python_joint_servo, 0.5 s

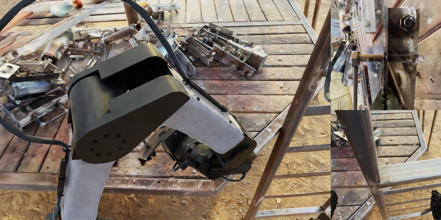R joints -18 51 64 -49 -16 -10, 272 -270 306, 83 2 -56, 1 -100 -2, 94. L joints -63 116 63 -70 -58 -46, 239 84 63, 62 64 -45, -21 -41 -89, 3. Camera -94 5 561, 64 13 -76, 12 -99 -7
right.servo_j([-0.323, 0.882, 1.120, -0.853, -0.282, -0.177])
right.gripper.move(0.094)
left.servo_j([-1.096, 2.020, 1.095, -1.222, -1.014, -0.794])
left.gripper.move(0.003)

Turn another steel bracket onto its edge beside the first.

left.servo_j([-1.096, 2.063, 1.076, -1.152, -0.968, -0.789])
left.gripper.move(0.022)
